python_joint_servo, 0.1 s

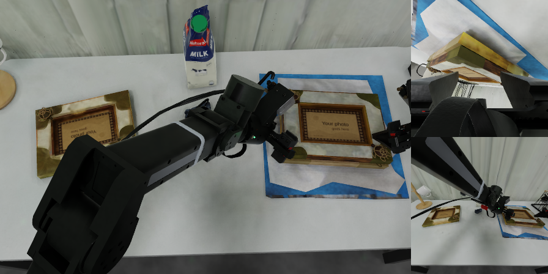R joints -24 138 97 -37 -30 -40, 479 -375 66, 37 39 -85, -38 89 25, 66. L joints -34 150 108 -5 24 4, 472 -149 68, 26 -71 -65, 77 56 -30, 66. Camera 152 -5 702, 44 3 -90, 3 -100 -2
right.servo_j([-0.421, 2.403, 1.690, -0.645, -0.530, -0.691])
right.gripper.move(0.066)
left.servo_j([-0.586, 2.626, 1.879, -0.092, 0.422, 0.069])
left.gripper.move(0.066)

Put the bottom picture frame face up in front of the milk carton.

right.servo_j([-0.425, 2.361, 1.709, -0.700, -0.538, -0.702])
right.gripper.move(0.065)
left.servo_j([-0.586, 2.587, 1.881, -0.140, 0.430, 0.075])
left.gripper.move(0.065)
